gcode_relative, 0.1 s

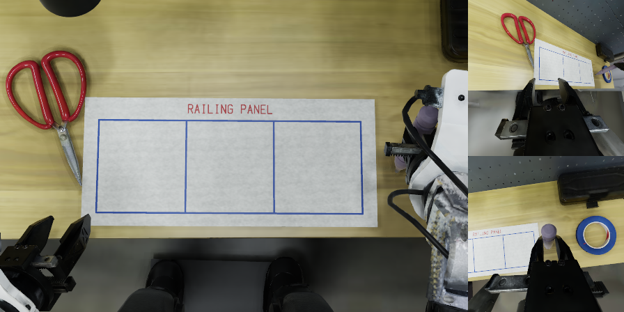R 289 -197 93, 60 -2 -80, -5 -100 -2, 21. L 191 169 81, 70 -30 -65, 2 -90 44, 43. Camera 152 6 849, 15 -1 -99, 2 -100 1

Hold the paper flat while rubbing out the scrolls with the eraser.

T1 G91 G1 X5.1 Y-0.5 Z-8.0 A-0.1 B1.0 C-0.1 S0.0
T2 G91 G1 X0.0 Y0.0 Z0.0 A0.0 B0.0 C0.0 S43.9
